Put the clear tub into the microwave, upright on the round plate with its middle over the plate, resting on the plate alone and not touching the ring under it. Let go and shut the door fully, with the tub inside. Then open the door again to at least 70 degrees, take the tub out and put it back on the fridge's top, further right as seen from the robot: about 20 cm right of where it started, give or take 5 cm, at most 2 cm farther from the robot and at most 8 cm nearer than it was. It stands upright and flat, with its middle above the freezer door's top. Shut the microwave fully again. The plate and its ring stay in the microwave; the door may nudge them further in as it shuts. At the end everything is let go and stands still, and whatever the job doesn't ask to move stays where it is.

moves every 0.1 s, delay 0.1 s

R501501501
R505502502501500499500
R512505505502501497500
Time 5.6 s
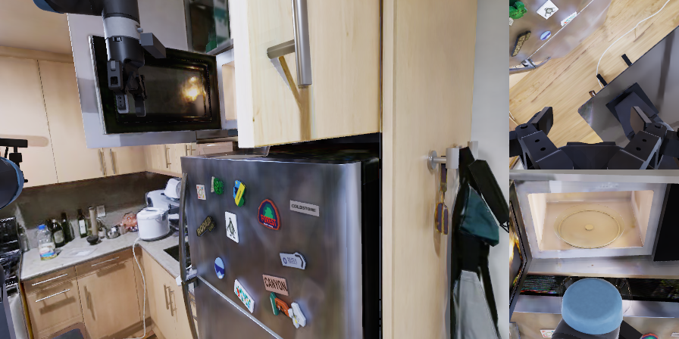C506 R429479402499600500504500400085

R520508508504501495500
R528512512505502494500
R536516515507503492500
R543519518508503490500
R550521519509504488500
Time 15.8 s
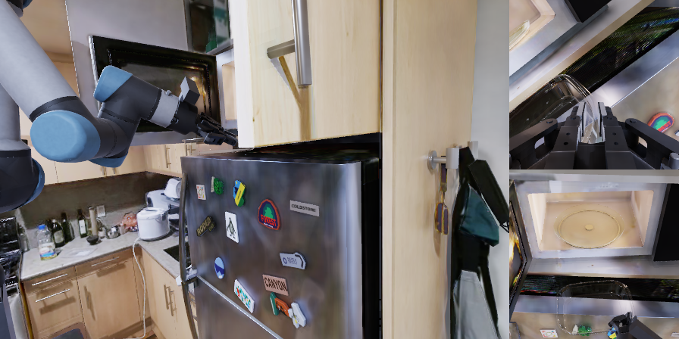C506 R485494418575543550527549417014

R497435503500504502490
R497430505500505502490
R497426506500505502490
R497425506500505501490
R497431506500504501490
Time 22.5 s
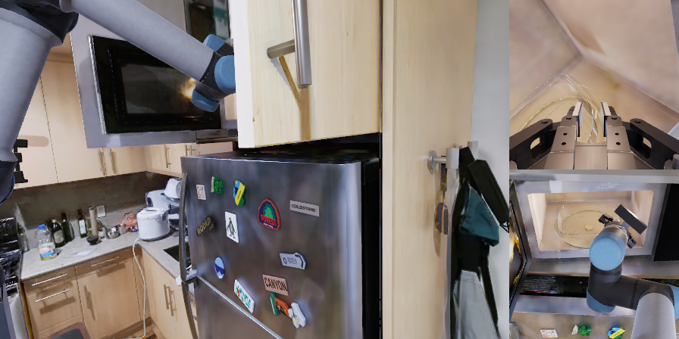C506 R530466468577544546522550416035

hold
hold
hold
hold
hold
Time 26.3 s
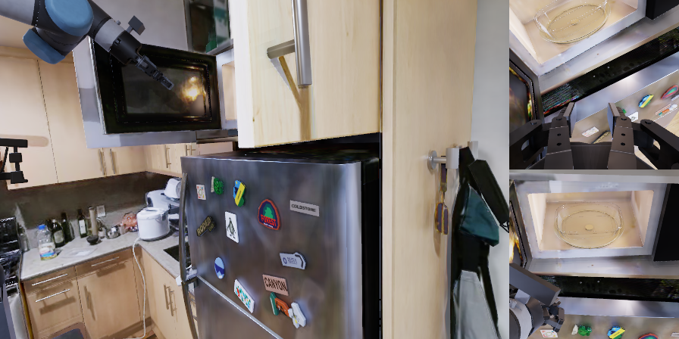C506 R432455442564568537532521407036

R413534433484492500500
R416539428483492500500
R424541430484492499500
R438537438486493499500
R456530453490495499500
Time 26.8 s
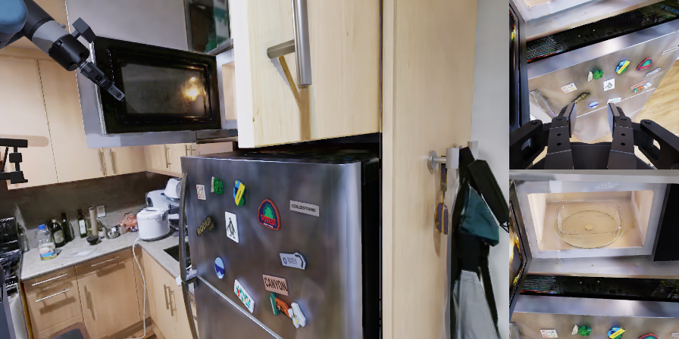C506 R408465422561573531539506408036

R472520469493496499500
R485512482496498499500
R493506491
R497503496
R499502498
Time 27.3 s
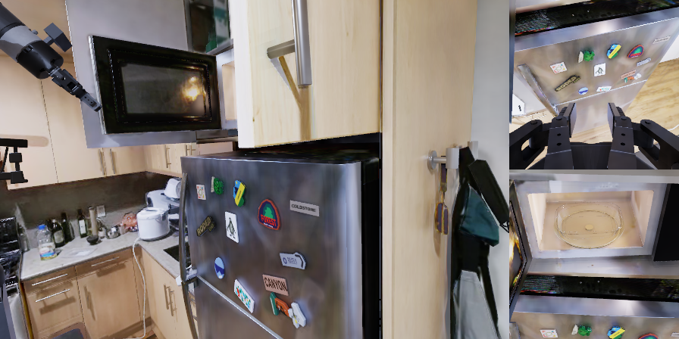C506 R401470414561574528542500409036

hold
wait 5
R496500505
R493499510500501499500
R489499514501502498500
R487498517501503498500
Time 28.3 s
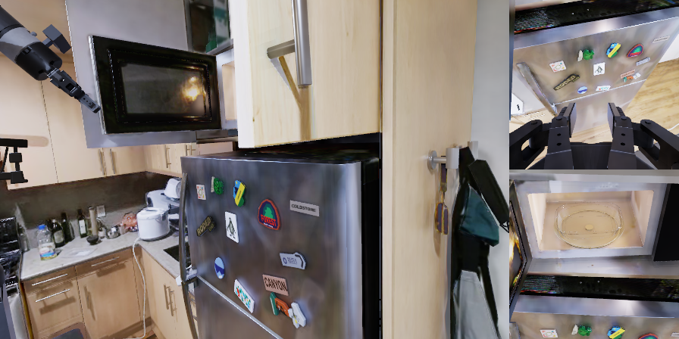C506 R400471415561574528542499409036

R486498519502503497500
R485498520502503497500
R485498521502503497500
R488497517501502498500
R488497517501502498500
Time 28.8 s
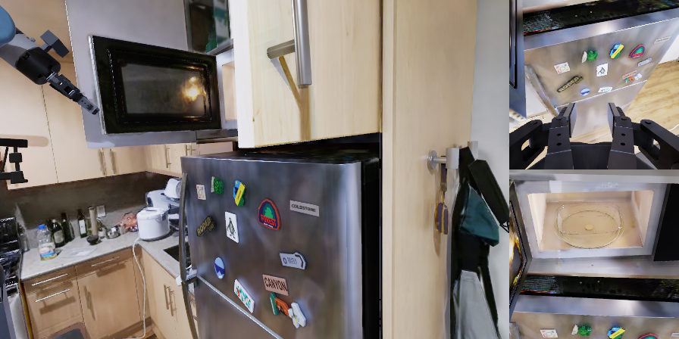C506 R395471420564572527539499408036

R487497517501502498500
R486497518502502498500
R485498519502503497500
R485498520502503497500
R485498520501503497500
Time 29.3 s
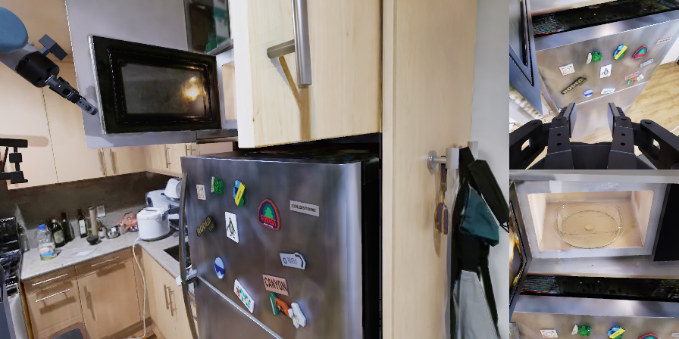C506 R391471425566570526537500407036

R485498521501503497500
R487498517501502498500
R487498517501502499486
R487498517501501499486
R486499518501501499486
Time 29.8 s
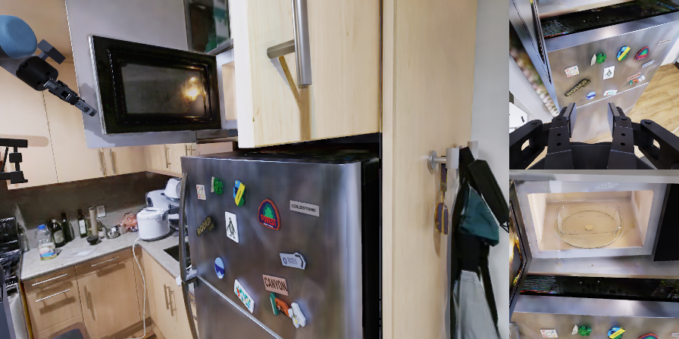C506 R387471430568569525535499406036

R485499520
R485499520
R485499521
R485499521501501499500
R487499517
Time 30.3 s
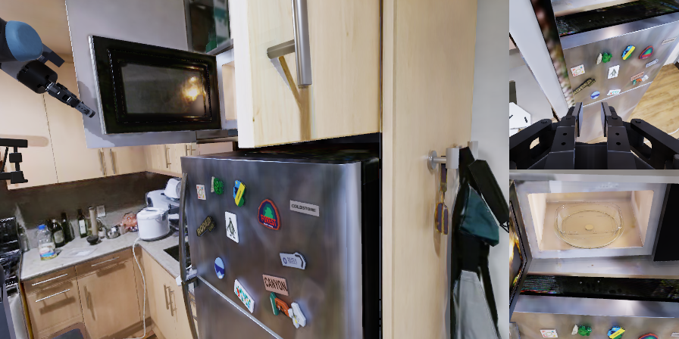C506 R383471436569568525534500406022

R487499518501501499483
R488499518501501500483
R487499520500501500483
R487500521
R487500522
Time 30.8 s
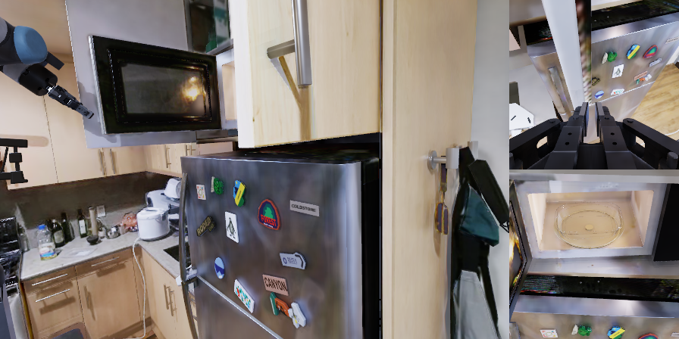C506 R379471441570567524533500406005

R487500522
R488500521
R493500521501500500495
R499500522501500500495
R504501523501500500495
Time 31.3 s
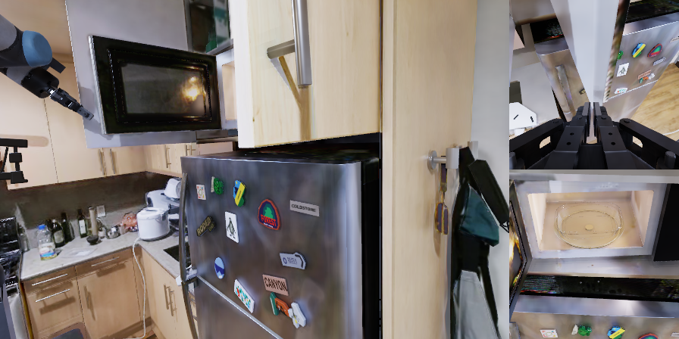C506 R375472447570567524533499406005

R506500522
R511500520
R514500518
R517500516
R520500515
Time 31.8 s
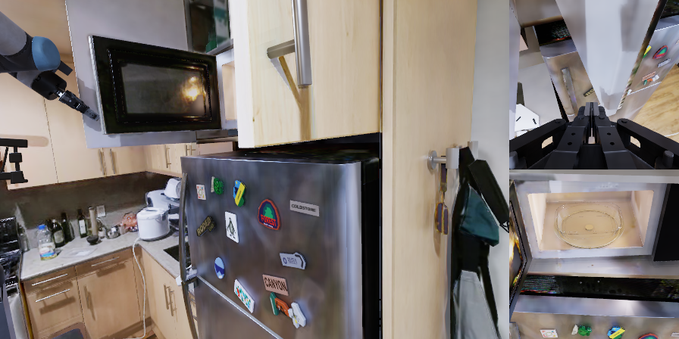C506 R378472452570567524533500406001

R521500515
R521501515
R521501514
R519500506
R518499498
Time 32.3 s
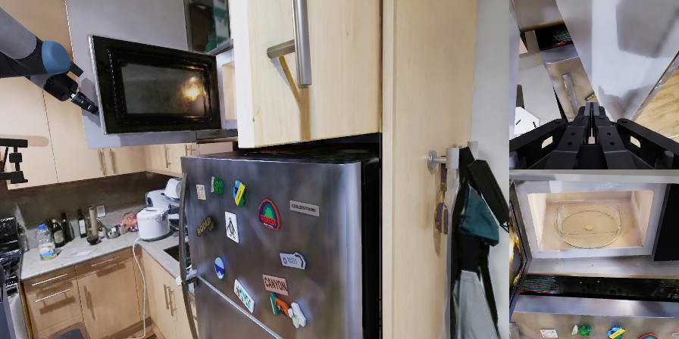C506 R384473456570567524533500406001

R517499491500499501499
R516499486
R515499483
R515499481
R513500483
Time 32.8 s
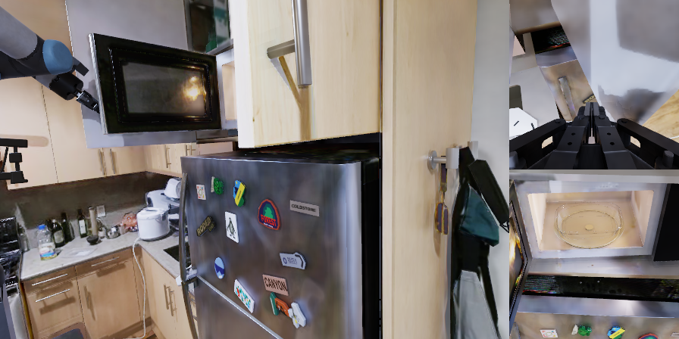C506 R389473453569568525534500406001

R513500482500499501499
R514500482
R515499482500498501499
R515499481
R516499481
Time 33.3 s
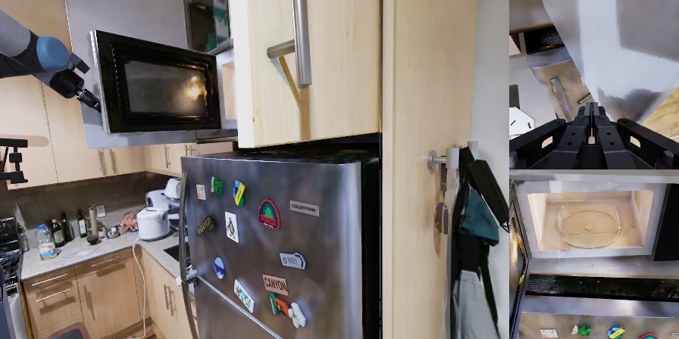C506 R393473448569568525535499406001

R516499481500498501499
R516500481
R515500482
R516500482500498501499
R516499483
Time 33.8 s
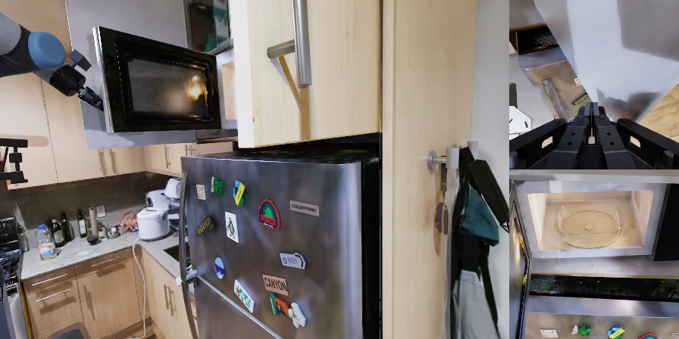C506 R398473442568569526537499407001

R517499483500498501499
R518499483501497501499
R518500483
R518500483
R518500483500498500499
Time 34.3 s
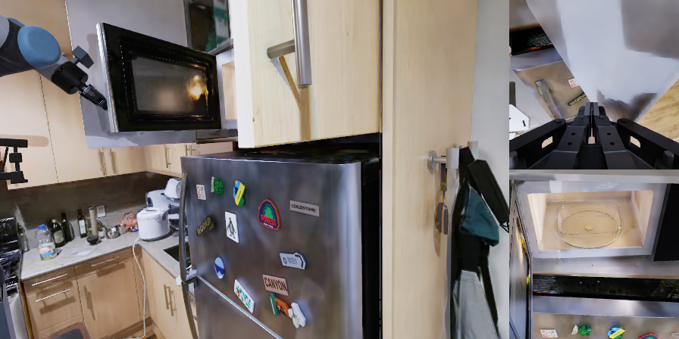C506 R403473437566569528539500408001

R518500484500498500499
R518499484500497500499
R519499485500497500499
R520499485500497500499
R520500486500496500499
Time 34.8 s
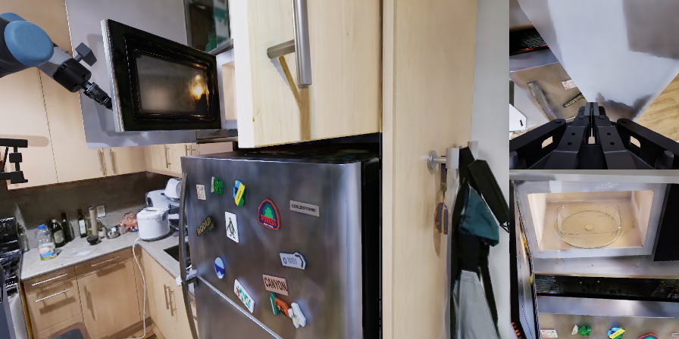C506 R409473432566570529541499409001

R520500486501496500499
R520500486501496500499
R520500486501497500499
R520500486500497500499
R520500487500497500499
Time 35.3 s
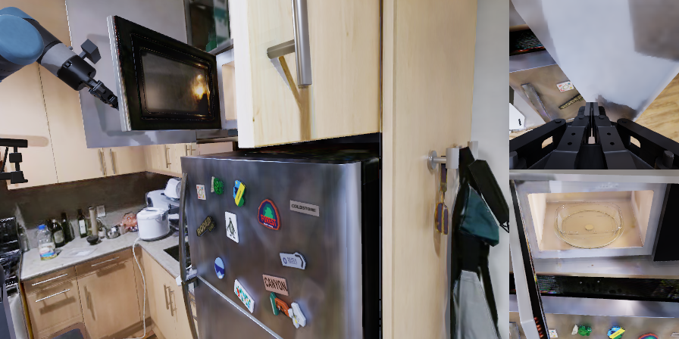C506 R415473428564570532545500411001

R521500488500497500499
R521499488500496500499
R522499488501496500499
R522499488501496500499
R522499488501497500499
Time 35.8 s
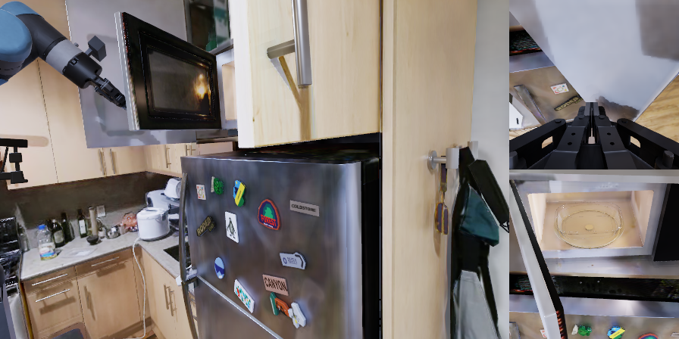C506 R421473424563570534548500412001

R522500489500497500499
R521500489500497500499
R522500490500497499499
R522501490501496499499
R522502491501496499499
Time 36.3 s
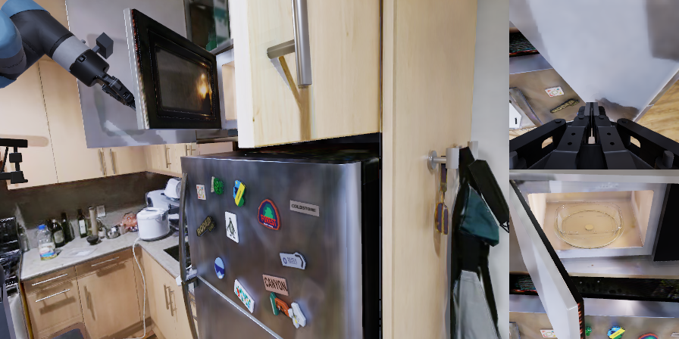C506 R428473421562570536551500414001

R523502491501496499499
R523502492501496499499
R523502492501496499499
R523501492501496499499
R523501492501497498499
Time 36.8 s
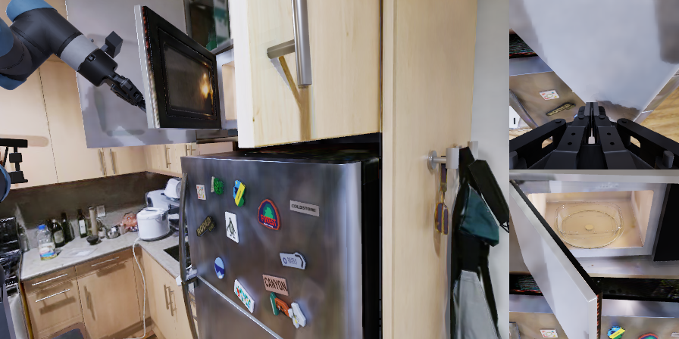C506 R434474419561569539555500416001

R523501493501497498499
R523502493501497498499
R524502494501497499499
R524503494501496499499
R525503495501496499499
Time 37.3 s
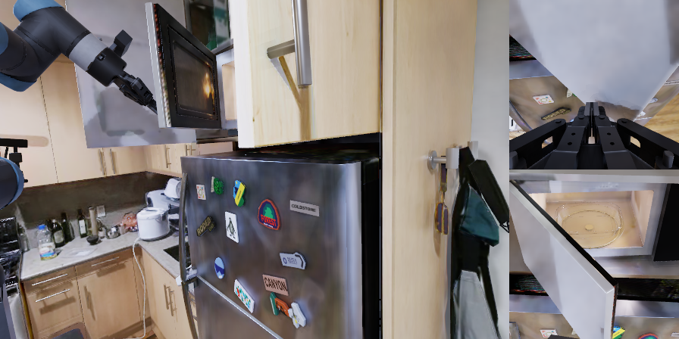C506 R441475417561568542557500418001

R525503495501496499499
R525503495501496499499
R524503495501496499499
R524503496501497499499
R524502496502497498499
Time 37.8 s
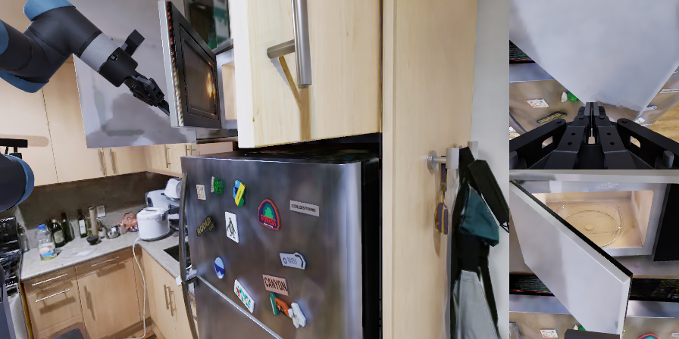C506 R448476415559567545561500420001

R525502497502497498499
R525502497502496498499
R525502497501496498499
R525502498501496499499
R526502498501496499499
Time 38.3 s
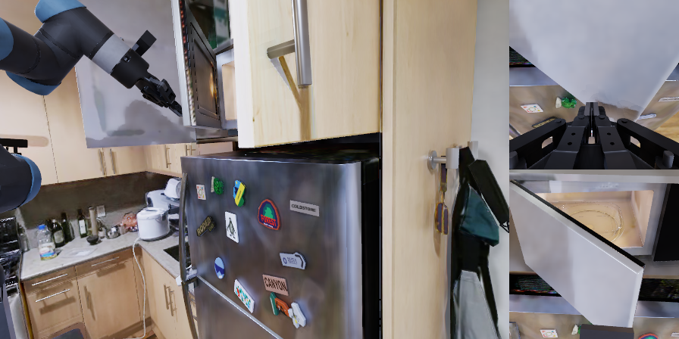C506 R455477415559565548564500423001

R525501498501497499499
R525501499502497498499
R525501499503498497499
R525501500503498496499
R526501500503498496499
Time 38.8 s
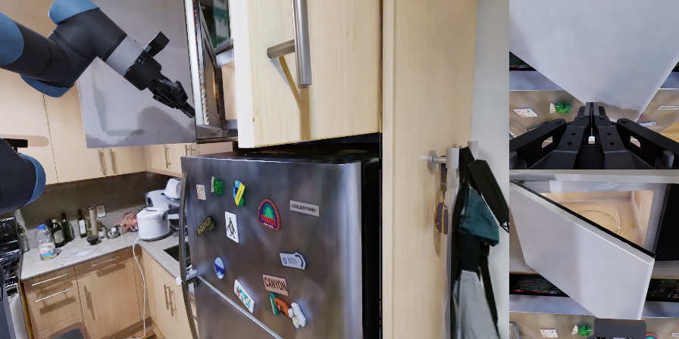C506 R462478414558563551566500425001

R526502500503498496499
R526503500503498496499
R526502500503498496499
R525502500503498496499
R525501501503498496499
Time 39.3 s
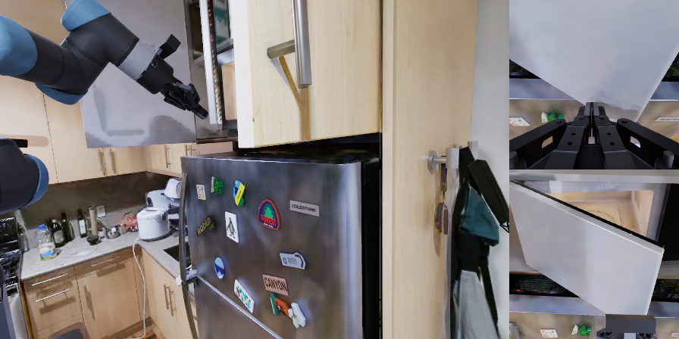C506 R470479415559560554567500426001

R525501502504498496499
R525501502504498496499
R526502503504499496499
R526502503504499496499
R526502503503499496499
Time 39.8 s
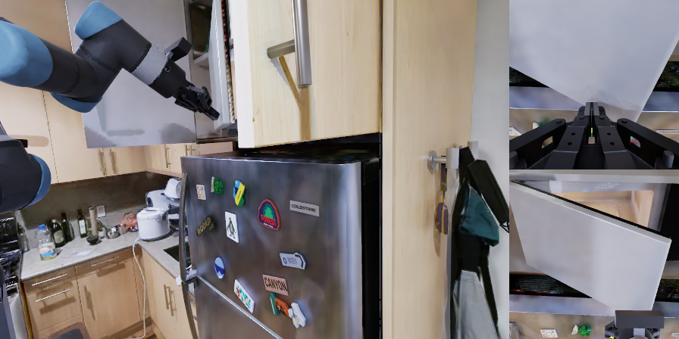C506 R477481415560556557569500427001

R526502503503498496499
R525502503503498496499
R525501504503498496499
R525502504504498496499
R525502505504498496499
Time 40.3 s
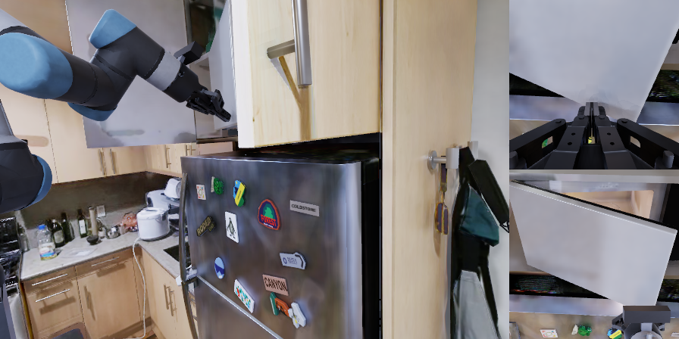C506 R484482417561552560570500429001

R525502505504498496499
R525502506504498496499
R525502506504499496499
R526502506504499496499
R524502506503499497499
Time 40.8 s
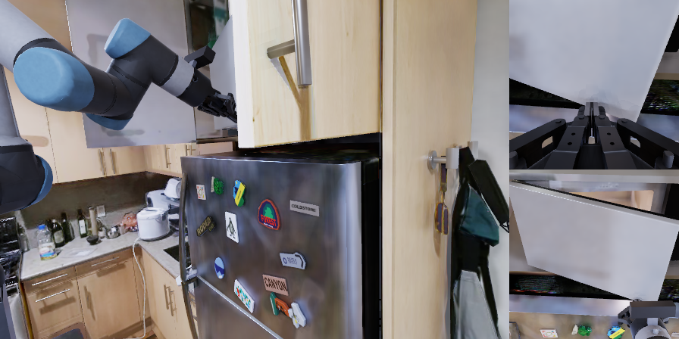C506 R491483418562547563571500430001

R524502507503499497499
R524501508503499497499
R524501508503499497499
R524501509504499496499
R524501509504499496499
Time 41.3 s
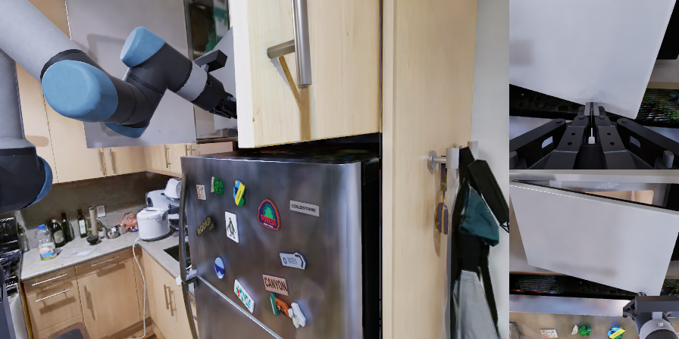C506 R498484421563543565572500430001

R524501510504498496499
R524501510504498497499
R523501509503499497499
R522501510503499497499
R522500510503500497499
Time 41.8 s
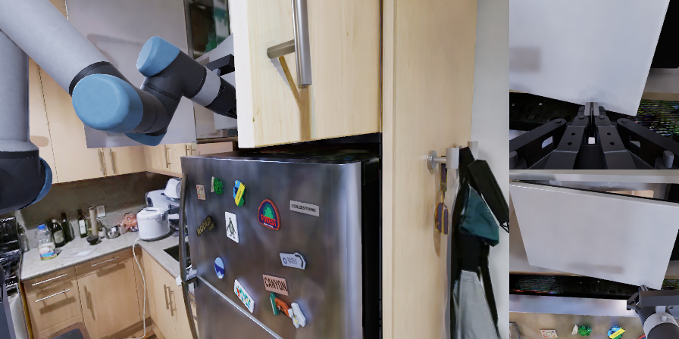C506 R504485423563539567573500431001

R523500511503500497499
R523500512503500497499
R524500512503500497499
R524500512503500497499
R523500512503500497499
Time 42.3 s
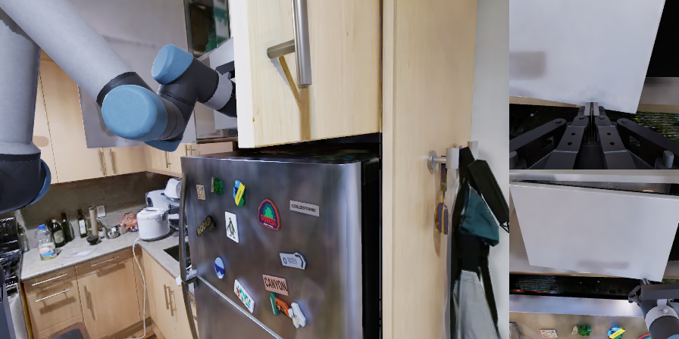C506 R511485427564535568573500431001

R522500511503500497499
R520500511503500497499
R519500510503500497499
R517500510503500497499
R515500509502500498499
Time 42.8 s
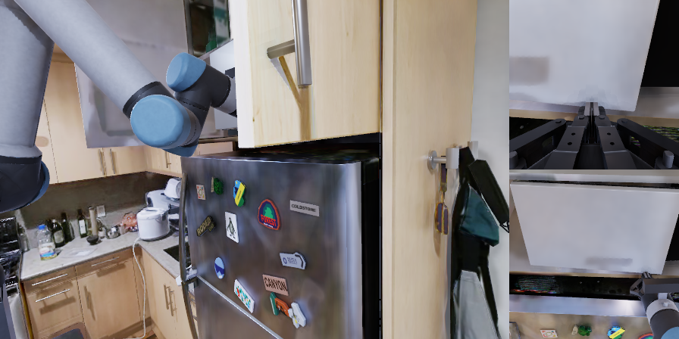C506 R517485430565531569573500431001

R514500509
R513500508502500498499
R512500508
R511500507
R510500506
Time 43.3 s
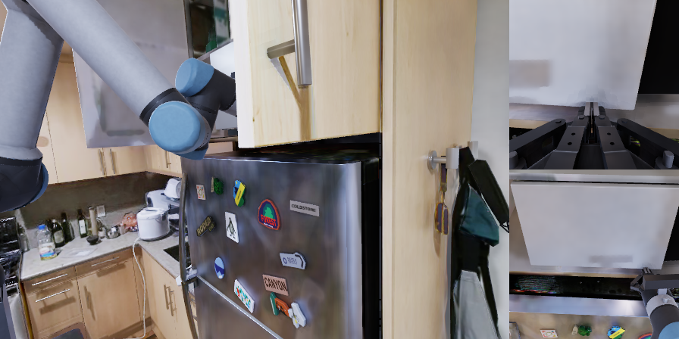C506 R520486433566529570573500431001

R509500505
R508500505501500499499
R507500505
R507500504
R506500504501500499499
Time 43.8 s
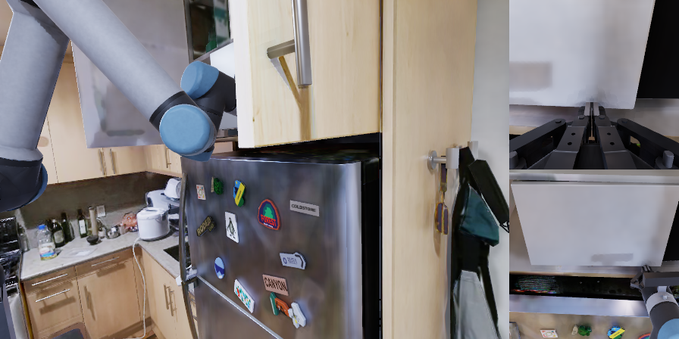C506 R522486434566528570573500431001

R506500503
R506499503
R505499503
R505499503501500499499
R505500503
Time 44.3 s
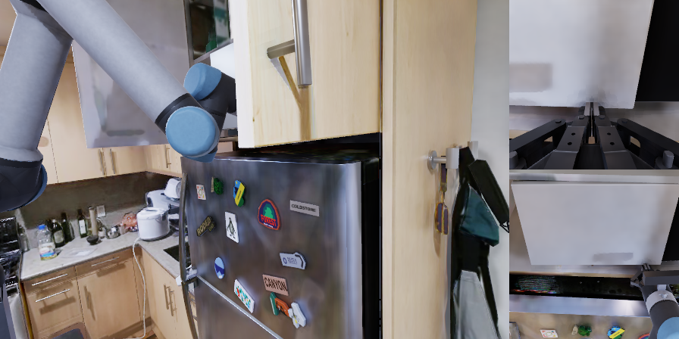C506 R523486435566527570573500431001

R505500503
R505500503
R505500503
R505500502
R505500502501500499499
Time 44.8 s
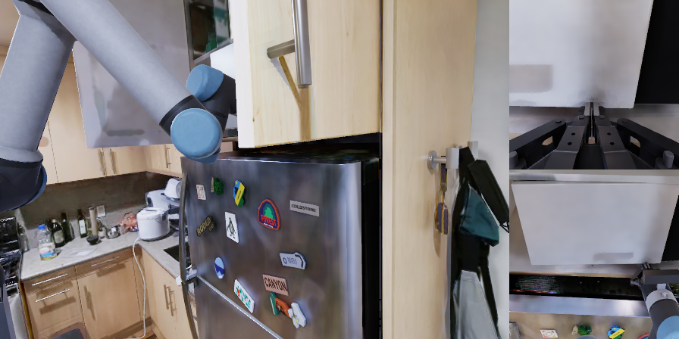C506 R524486436566526570573500431001

R505499502
R504499502
R503499501
R502499501
hold
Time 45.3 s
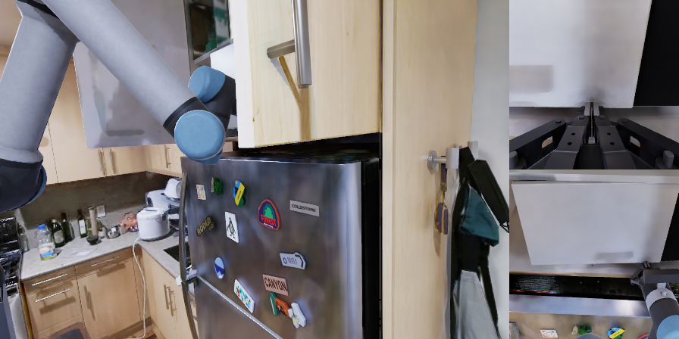C506 R525486436566525570573500431001

hold
hold
hold
R501500500
R501500501
hold
hold
R501501501
hold
hold
hold
R501501501
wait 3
R501500501
hold
R501500501501500499499
hold
R501500500
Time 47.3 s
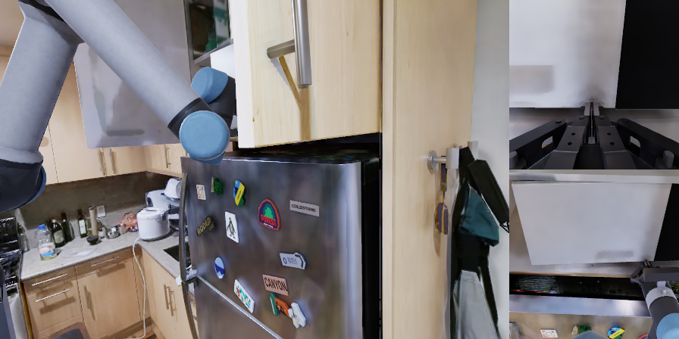C506 R526486437566525571573500431001

R501499500
R501499501
hold
hold
R501500501
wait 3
R501500501
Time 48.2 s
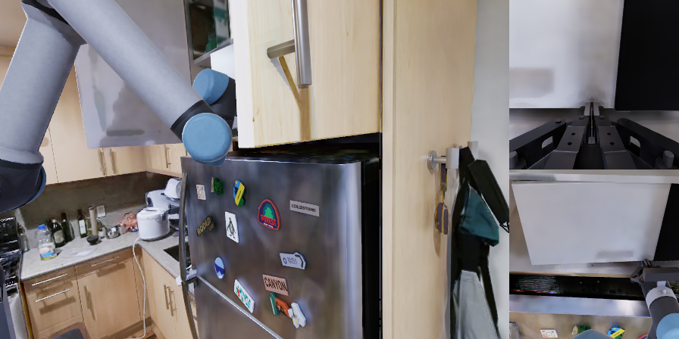C506 R527486438567524571573500432001

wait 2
R500500500
hold
R499500499
hold
R498500498
R497500497
R496499497
R497499497
R497498498
R498498498
R498498498
R499498498
R499502498
R499511498
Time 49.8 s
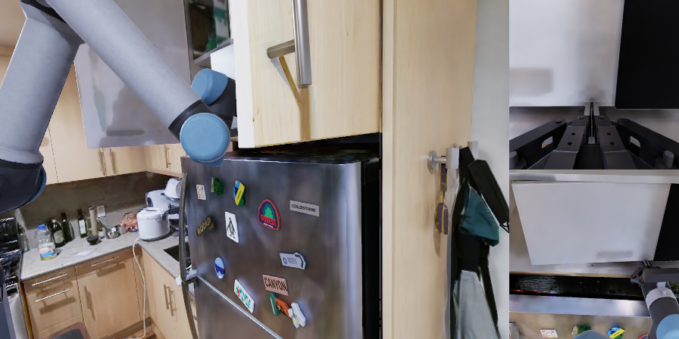C506 R526486437567524571573500432001

R499515499501500499499
R500515500
R500512500
R500509500
R500506500
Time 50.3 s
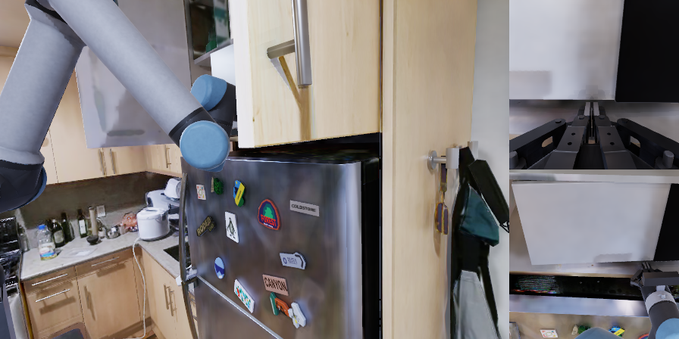C506 R526488437567522571573499432001

R500505500
R501504500
R501504500
R501503500
hold
